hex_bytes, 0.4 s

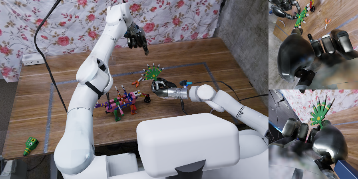R 118 873 754, -35 8 93, 87 -33 35, 11, tips 4 -161 235, 4 -180 236, 9 -149 145, 31 -152 139, 49 -153 126. L 63 756 836, 38 77 -52, -10 59 80, 23, tips -32 155 225, -30 186 222, -17 158 128, 3 162 122, 21 171 111. Camera 1060, 0 78 62, 100 0 0

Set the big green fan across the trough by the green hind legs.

84379B8398768327AFFFF8008008008008008008008008008008008008008008007EE7FF8057FE7FD80CBC1800800800800800800800800800800800800800800800
